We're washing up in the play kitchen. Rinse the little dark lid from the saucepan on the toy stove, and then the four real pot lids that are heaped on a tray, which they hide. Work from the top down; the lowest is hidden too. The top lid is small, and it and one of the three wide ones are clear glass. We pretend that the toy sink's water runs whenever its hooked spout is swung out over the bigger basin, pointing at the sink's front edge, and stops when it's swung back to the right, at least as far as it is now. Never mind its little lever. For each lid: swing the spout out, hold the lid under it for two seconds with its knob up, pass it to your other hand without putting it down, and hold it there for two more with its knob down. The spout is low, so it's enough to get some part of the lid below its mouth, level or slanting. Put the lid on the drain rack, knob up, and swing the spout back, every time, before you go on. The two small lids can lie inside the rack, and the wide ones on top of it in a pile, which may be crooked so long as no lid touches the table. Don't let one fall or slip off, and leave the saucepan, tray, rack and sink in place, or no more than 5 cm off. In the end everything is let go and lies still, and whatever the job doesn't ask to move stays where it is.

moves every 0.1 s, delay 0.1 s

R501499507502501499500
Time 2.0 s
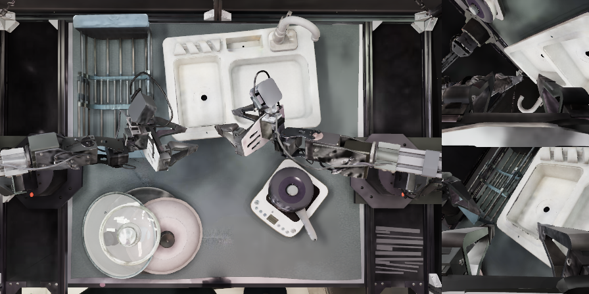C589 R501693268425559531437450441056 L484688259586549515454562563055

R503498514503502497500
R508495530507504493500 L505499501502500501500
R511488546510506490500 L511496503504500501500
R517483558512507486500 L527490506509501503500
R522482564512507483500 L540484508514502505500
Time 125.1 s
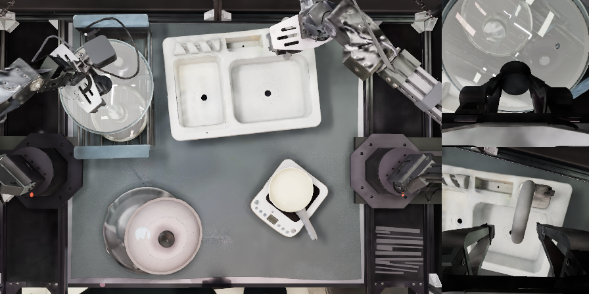C589 R537689310481596518405486472054 L432697291523596515443501582031

L499533507
L500527506
R501498501 L499521506
R501498501 L499515506
R501498500 L499513506500501503490
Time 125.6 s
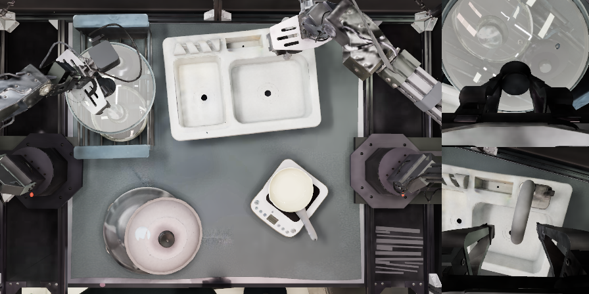C589 R537689310481596518405486472054 L432704292523596516442500582031

R500498500 L500510505
R500498500 L499510505
L499510505
L499510505
L499507504
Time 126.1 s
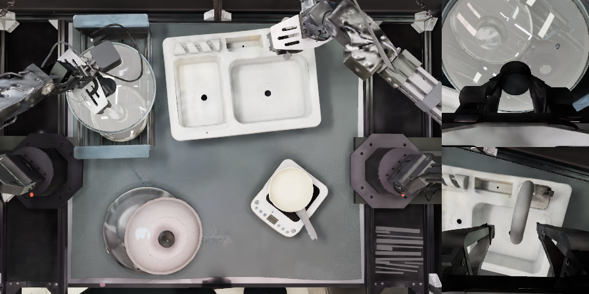C589 R537689310481596518405486472054 L432706292522596516442500582031

L499504502
L500502502
hold
hold
hold
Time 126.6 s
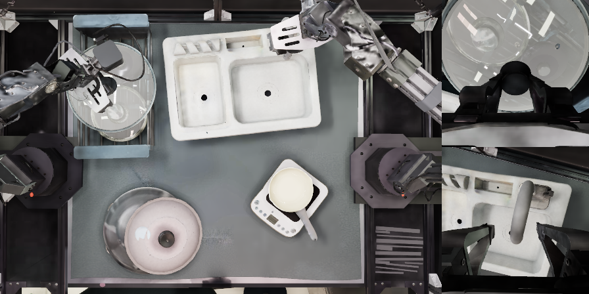C589 R537689310480596518405486472054 L432707293521597516443499582031

hold
R500500500500500500477 L500500500500500500526
R500500500500500500477 L500499500500500500526
R500500500500500500487 L500500500500500500522
L500500500500500500505
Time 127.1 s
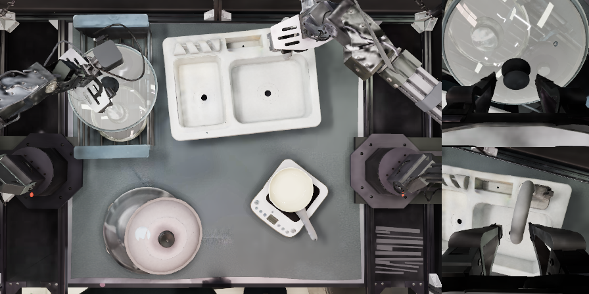C589 R537689310480596518405486472033 L432707293521597516443499582053

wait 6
L500499500
R501500500 L500492499
R501500500500499500500 L499485499
R504499501501494499500 L501474494500501500500
R506500501502490498500 L503467489500503501500
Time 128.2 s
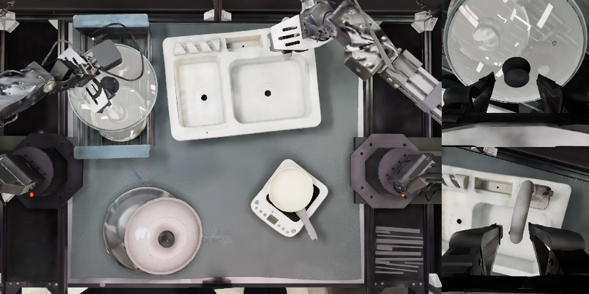C589 R537689310480596518405486471032 L432704293520597515443499582055

R511500503503485497500 L509471474499507502500
R514499505504481496500 L514477461499511503500
R515499506505479495500 L520487446498516505500
R515500509505479495500 L523493439498518506500
R515500511505478494500 L524497435498520507500
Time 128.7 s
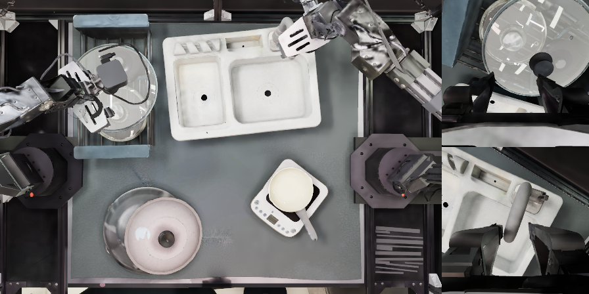C589 R541688311481596519415493448032 L435695281518598511453499588055

R515500514505478494500 L524498435498520507500
R514500515505478494500 L523498436498520508500
R513500515504479495500 L523500436498519508500
R510500516504479495500 L523500435498519508500
R509500517504479495500 L524501435498519508500
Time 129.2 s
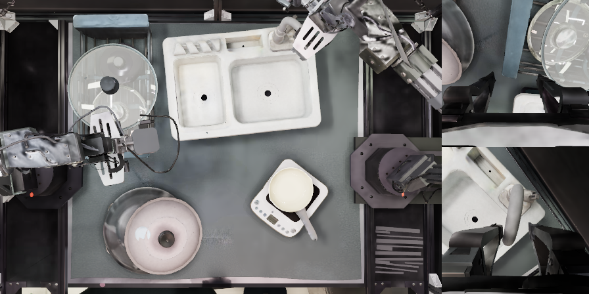C589 R547688316482596520442506419032 L447694250509600503484499599055

R505499518504478495500 L523501435498519508500
R503500519504478495500 L523501434497519507500
R501500518503482496500 L522504437498516506500
R500501515503486496500 L521508439498513505500
R499500511502492498500 L519515443499508504500
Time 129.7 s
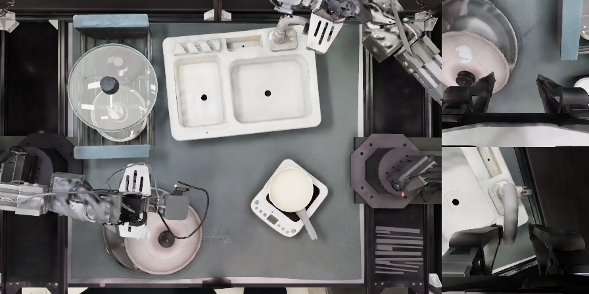C589 R550688322483596521473515405032 L458696223499600498512502599055

R499501508501495499500 L518520446499504502500
R498501505 L518524449
R498500505 L517525451
R498500505 L514521458
R498500504 L511518465
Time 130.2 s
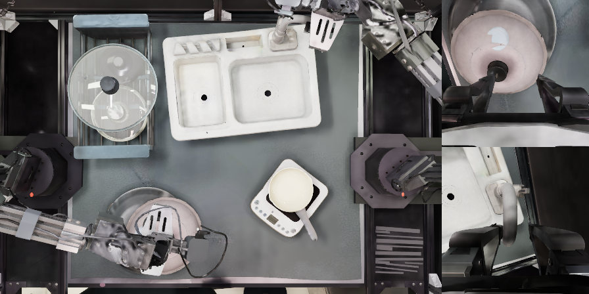C589 R550688323484596521479517404032 L466706201495600498517503599055

R498500502 L507510477
L505504486
L502500492
L500499495
L500498496
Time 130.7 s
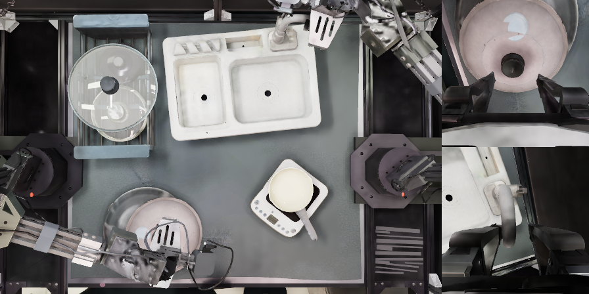C589 R550688324484596521479517404032 L468710194495600498517503599055

L500498497
L500497497
L499498497
L499498497
L499498497
L500498499
L500498500
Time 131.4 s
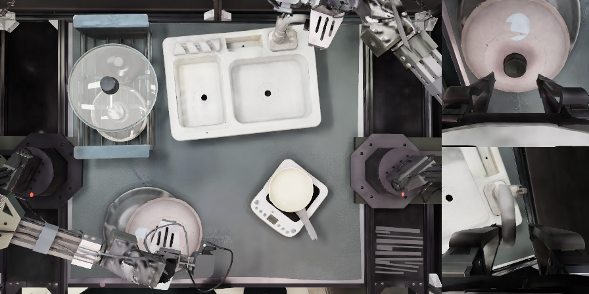C589 R550688324484596521479517404032 L468710193495600498517503599055

L500498500
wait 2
R500501499499503500500 L499502500
R500501497499505501500 L499505501
R499500494498510503500 L497513501
R498501490497514504500 L495520501
R497500486497518505500 L493525501
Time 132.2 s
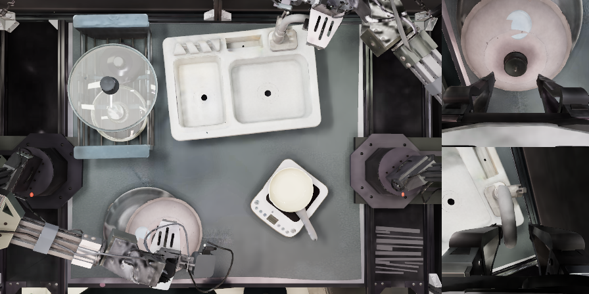C589 R550688324484596521471515406032 L469711193497600497517503599055

R496500482496520505500 L493529502
R493499480496521505500 L492526502
R493499480496521505500 L493521502
R491500481496521505500 L494514502
R489500481496521505500 L495511502
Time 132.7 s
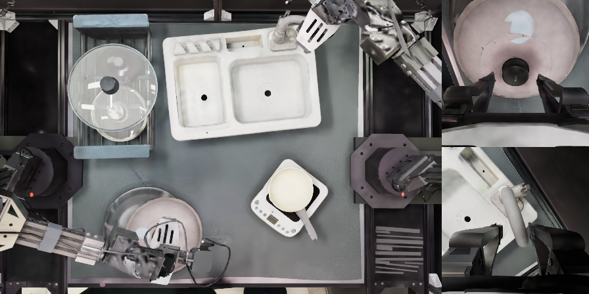C589 R548688319483596520439506421032 L468718193498600497516504599055

R487501482496520506500 L495509502
R486501482496520506500 L495509502501501503500
R485500483495520506500 L496508502
R484500485495520505500 L495508502
R483501487495520505500 L496506502
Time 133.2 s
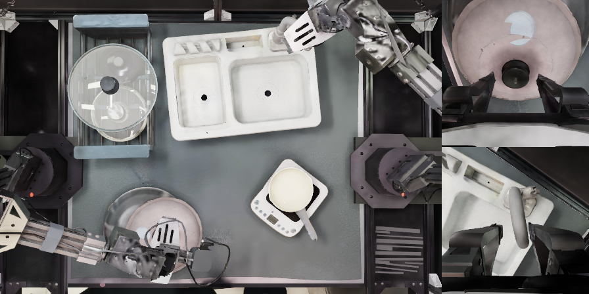C589 R543688314481596520416495447032 L467719193497600497516504599055

R483501489495520505500 L498503502
R482501492495520504500 L499502501
R482501493496519504500
R484501494497514503500
R487500495498510503500
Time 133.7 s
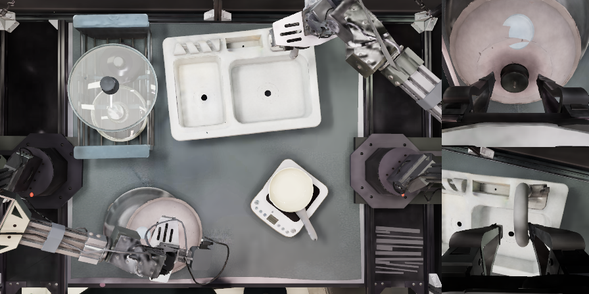C589 R537688311481596518404485478032 L466720193495600497517503598055

R490499497499505502500
R494500497
R495500497
R496500497
R496500497500500500523
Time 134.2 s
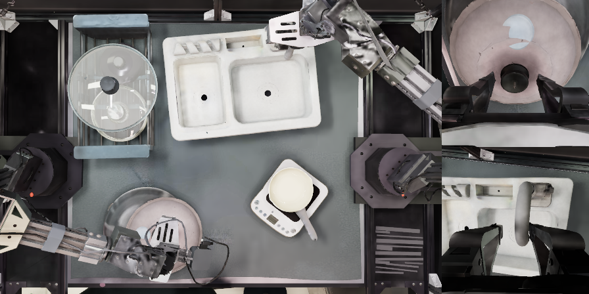C589 R536688311480596518403483485032 L466720193495600497517503598055

R496500497500500500523
R497500498501499500513
hold
hold
hold
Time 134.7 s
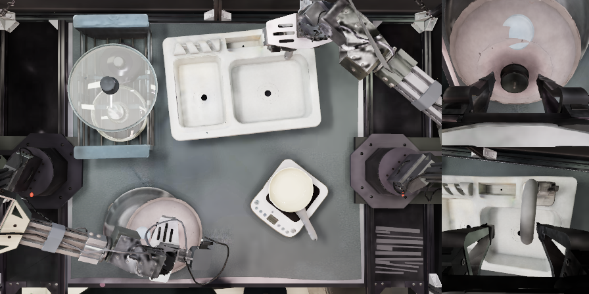C589 R534688310480596518403482485054 L466720193495600498517503598055

hold
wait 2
R502494499 L500500500501500500460
R502487499 L500500500500499500460
R503474498 L500500500500500499460
R503460498 L501500499500500499465
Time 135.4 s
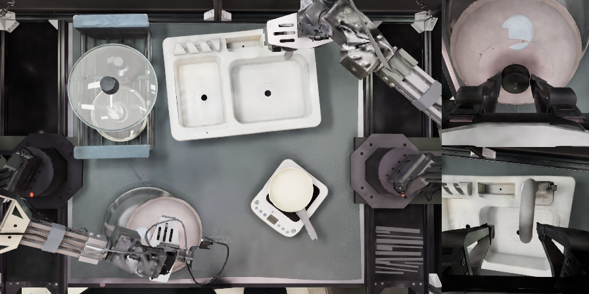C589 R535687310481597518403483485054 L466721193495600498517503598036

R504459497 L500500500500500499465
R504462497 L500500499500500500465
R503474498
R502483498
R502490499
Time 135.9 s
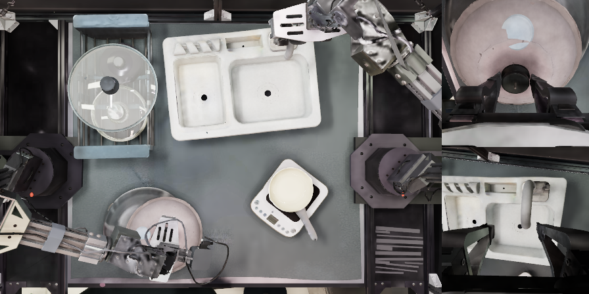C589 R536675309481597517403483485054 L466721193495600498517503598036

R501491499
R501492500
R501493500
R501493500
R501493500
R501494500
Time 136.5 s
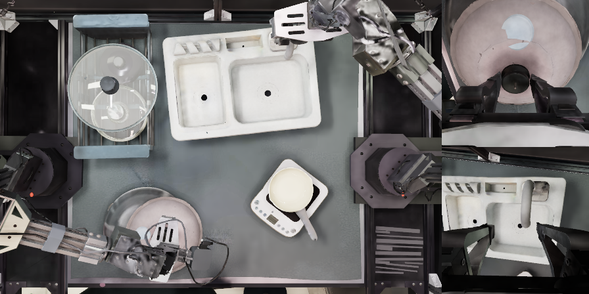C589 R536674309481596518403483485054 L466721193495600498517503598036

R500496500
hold
hold
hold
R500497494499502502500 L501498500
R500493489499503504500 L501495501
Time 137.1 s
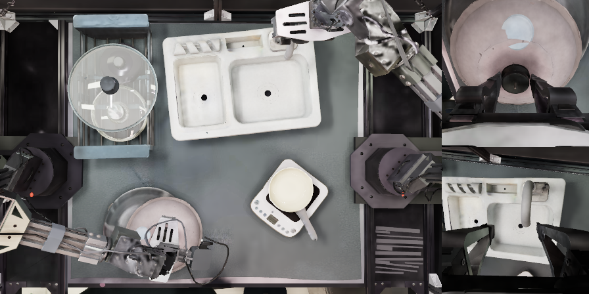C589 R536673309480596518403483485054 L466721193495600498517503598036

R499486473498506509500 L502488501
R499482460498509514500 L504481500
R499477449497511518500 L508471504499500496490
R498474443497512520500 L511464509499499494490
R498473440496513521500 L515454518498499489490
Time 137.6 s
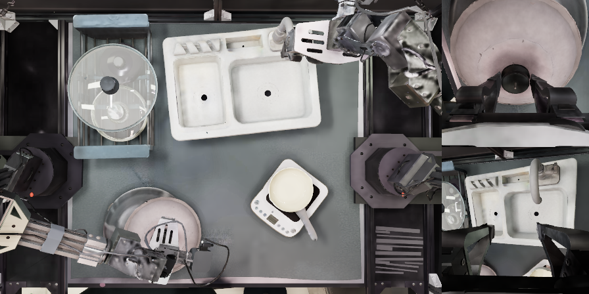C589 R536661295463591521407463499054 L466717194494600499518502598036

R498474439496513521500 L518449527498499487490
R498475441496513520500 L521449536498499485490
R498476442497512519500 L522450540498498484490
R497481449498511516500 L526460546499496485490
R497485455499509514500 L529468550499494486490
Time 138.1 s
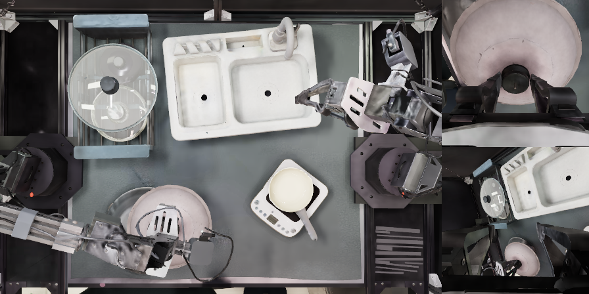C589 R537644269438574528429433521054 L472700205509600498516501599036

R496495471500506508500 L535479557500491488490
R495502482501503504500 L538486560500489490490
R495509495 L540490563501488491490
R495513499501501497500 L540495564501487492490
R494515501501500495500 L540497563501487492490
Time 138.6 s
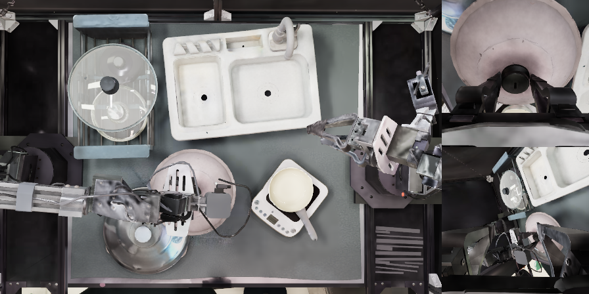C589 R538636257429563531443423528054 L486695228522598500502499600036

R494515501500500495500 L540496563501488492490
R494516501500500495500 L540496564501488492490
R493515501501500495500 L539496565502488492490
R495513501501500496500 L539495565502487491490
R496508500 L539495565502487491490
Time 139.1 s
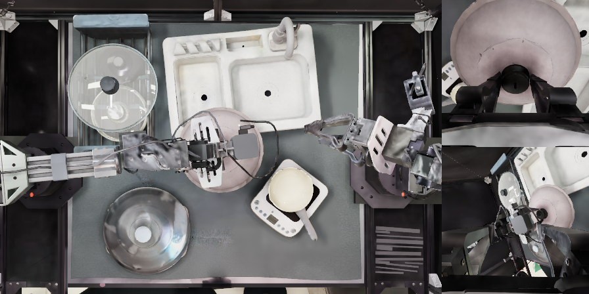C589 R537638258431565532441424528054 L502697254530595507482499598036

R498504500 L539494563502488492490
L537494562502489492490
L534493558501491494490
L531492553501494495490
L527492546501496496490
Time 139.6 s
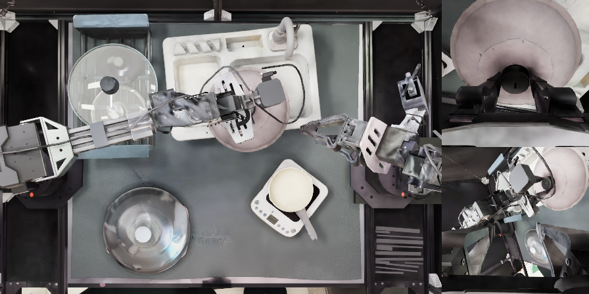C589 R536640258432566532440425527054 L517699278535593513467499594036

L523491539501498496490
L517490529502500497490
L512489522501500497490
L507488515501500497490
L504486509501500497490
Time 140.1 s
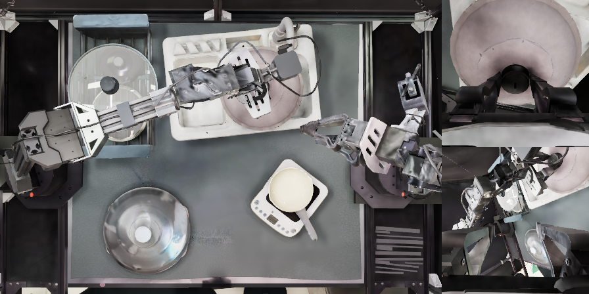C589 R536640258432566532440425527054 L525701290535593514464500593036

L501486508502500497490
L501486507502501497490
L501486506502500497490
L501486506502500497490
L501486506501500497490
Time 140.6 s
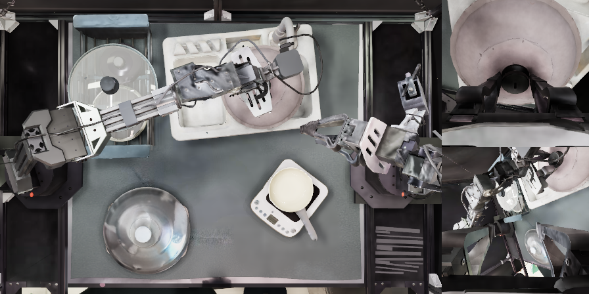C589 R536640258432566532440425527054 L526701291535593514465500594036

L500489505
L500491503
L500492501
L500493499
L500494498
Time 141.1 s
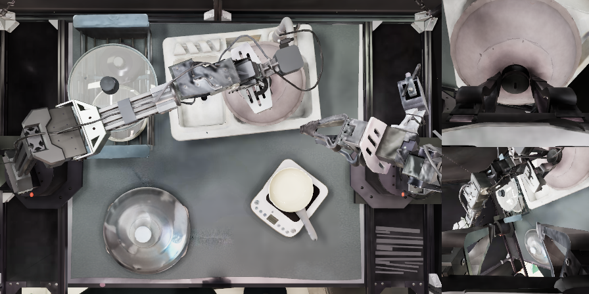C589 R536640258432566532440425527054 L526699292536592514465499594036

L500495499
L500498499
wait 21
L499499499
L498499498
L493497490499500500490
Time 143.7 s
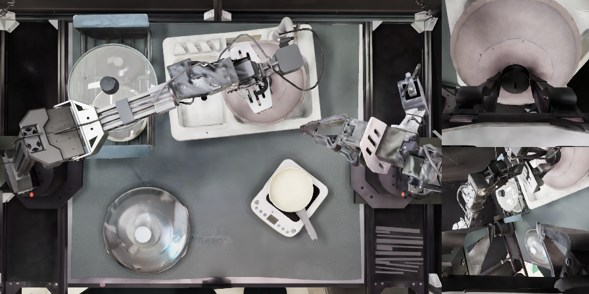C589 R536640258432566532440425527054 L526697292537592515465499594036

L489497481497500501490
L485493472493505501490
L483492465490509501490
L483489471485517500490
L485490479482523499490
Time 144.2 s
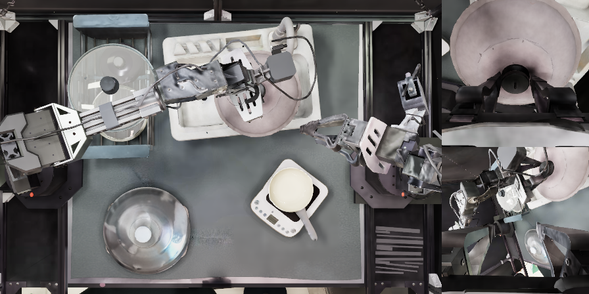C589 R536640258432566532440425527054 L521692284539592505473507596036

L486490489479526493490
L487487498477527488490
L488485498477525480490
L488486494478522476490
L487488491480516470490
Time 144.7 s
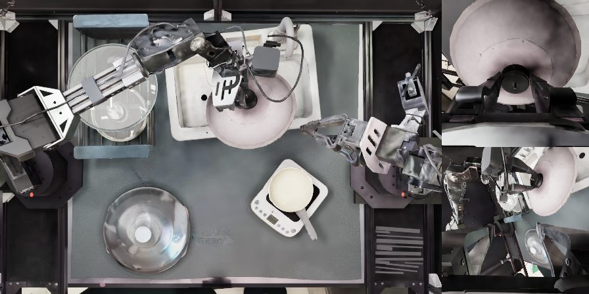C589 R536640258432566532440425527054 L516685280548579462519533593036

L486486489482512467490
R495503502 L486487488486505464490
R490506503 L485487488489499462490
R477514507 L484489487493492463490
R468521511 L484490486495486465490
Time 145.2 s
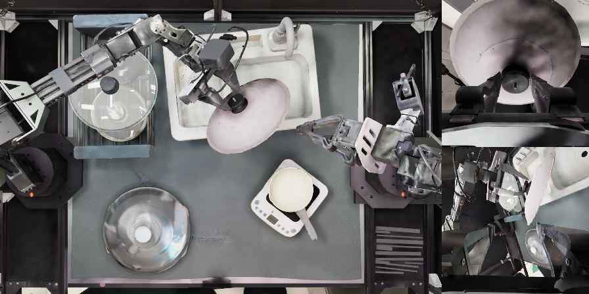C589 R534641258432566532440425527054 L509678276573538444551524583036

R462526515 L487494488496484472490
R461527515 L490498490497485478490
R466526514 L494504491496490488490
R472524514 L497506492496494495490
R479518512 L499508495495497499490
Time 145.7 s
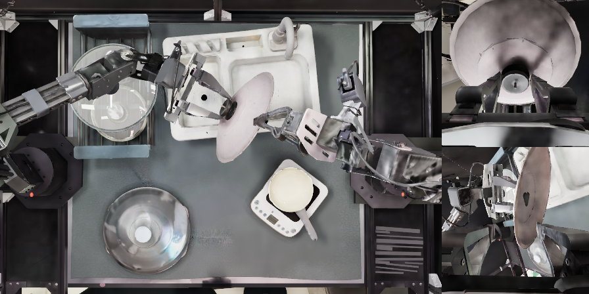C589 R517652262433567532439425527054 L504672273591507460540504591036

R483516511 L500509497496499500490
R489510508 L501512497496500502490
R494505507 L500511496496501502490
R498501504 L500511496496501502490
R501499503 L501510497497501502490
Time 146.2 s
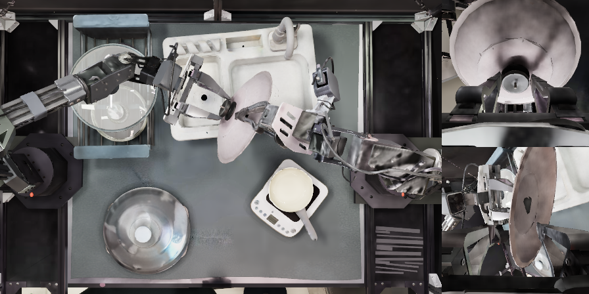C589 R511659265433567532439426527054 L504672272592505461538504592036

R502498503500500501460 L502509498497501502490
R502497503500501501460 L501508498
R502497503500501501460 L500505500
R502497502500500501479 L500503500
R502497502500501501495
